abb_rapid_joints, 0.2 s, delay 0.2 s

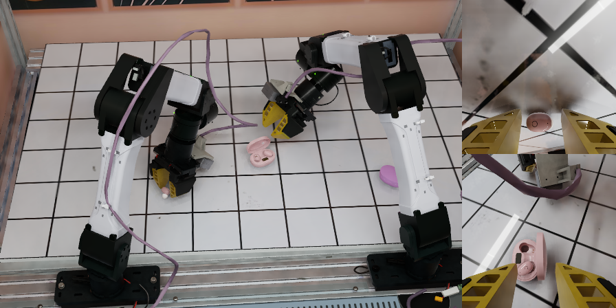R joints 18 132 101 -67 -54 -100, 349 -49 80, -34 74 -58, 91 41 -1, 35. L joints -30 117 73 -67 -6 18, 242 189 13, -27 28 -92, -75 -66 2, 30. Camera -672 116 1124, 67 -5 -74, -7 -100 0
T_ROB_R: MoveAbsJ [17.8,132.1,100.9,-67.5,-54.4,-100.4], vmax, fine, tool0;
T_ROB_R: g_MoveTo 35.1;
T_ROB_L: MoveAbsJ [-29.9,117.4,72.5,-66.9,-6.2,17.9], vmax, fine, tool0;
T_ROB_L: g_MoveTo 30.3;

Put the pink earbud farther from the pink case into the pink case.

T_ROB_R: g_MoveTo 35.8;
T_ROB_L: MoveAbsJ [-29.8,116.8,72.4,-68.0,-6.5,18.0], vmax, fine, tool0;
T_ROB_L: g_MoveTo 29.2;
